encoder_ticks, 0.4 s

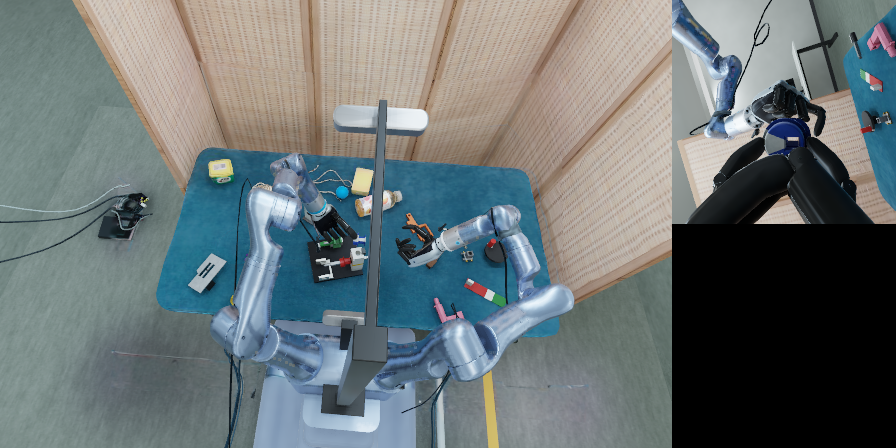R joints 35 -78 89 -81 -68 -91 161, 376 -138 277, 86 40 -32, -44 24 -87, 42, tips -33 96 116, -52 128 136, -52 87 95, -55 85 65, -70 83 53. L joints -118 -72 50 -60 -43 -69 -28, 343 0 290, -27 -96 -2, 29 -6 -96, 35, tips 22 98 118, 45 123 139, 38 76 82, 48 74 63, 62 70 51. Camera -155 32 1297, 47 2 -88, 8 -100 2
2448,1163,3063,1131,1271,1007,3879,42,-33,96,116,-52,128,136,-52,87,95,-55,85,65,-70,83,53,707,1231,2618,1370,1564,1257,1734,35,22,98,118,45,123,139,38,76,82,48,74,63,62,70,51

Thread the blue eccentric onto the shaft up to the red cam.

2550,1213,3046,1089,1177,974,3698,48,-33,96,115,-52,127,136,-52,87,95,-55,85,65,-70,83,53,706,1231,2618,1370,1564,1257,1734,0,22,98,118,45,123,139,38,76,82,48,74,63,62,70,51
